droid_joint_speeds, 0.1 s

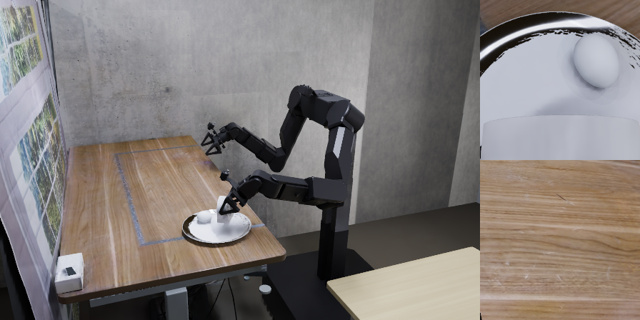R joints -18 12 -2 -111 -4 3 71, 612 -272 114, 84 -10 -53, -1 -99 17, 99. L joints 38 -36 -7 70 47 -35 -66, 688 355 95, 61 -36 -70, -51 -86 0, 78. Torso joints 60. Base. Camera 1063 1711 792, -29 -89 -34, -95 30 0

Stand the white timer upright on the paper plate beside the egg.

[0.00, 0.00, 0.00, 0.00, 0.00, 0.00, 0.00, 0.01, 0.00, 0.00, 0.00, 0.00, 0.00, 0.00, 0.06, 0.63, 0.000, 0.000, 0.000, 0.00]
